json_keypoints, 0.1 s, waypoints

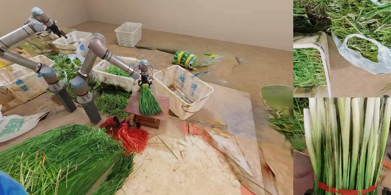R 428 -693 391, -17 -12 -98, 59 -81 0, 88. L 370 272 819, 46 0 -89, -1 100 0, 87. Camera -557 -1173 1350, 63 30 -71, 43 -91 0
{"right": {"points": [447.8, -678.6, 508.3, 396.0, -649.5, 391.0, 459.1, -736.7, 390.8]}, "left": {"points": [314.8, 271.6, 925.0, 369.5, 325.6, 818.3, 370.8, 218.2, 818.7]}}

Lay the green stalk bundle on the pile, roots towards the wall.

{"right": {"points": [448.2, -676.8, 479.2, 396.5, -648.3, 361.7, 460.5, -734.8, 361.8]}}
